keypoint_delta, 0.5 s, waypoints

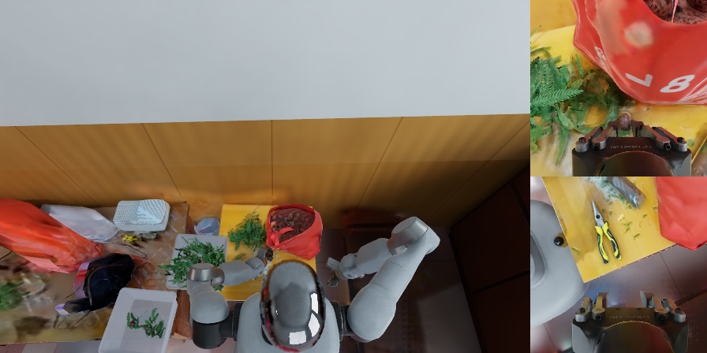R 296 1540 390, -15 98 8, 42 0 91, 48. L -11 1676 598, 28 76 58, 90 0 -43, 21. Camera 1658, -2 83 56, 100 3 0

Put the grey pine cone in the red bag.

R500500500502500504498500496 L457364419487503502526503486
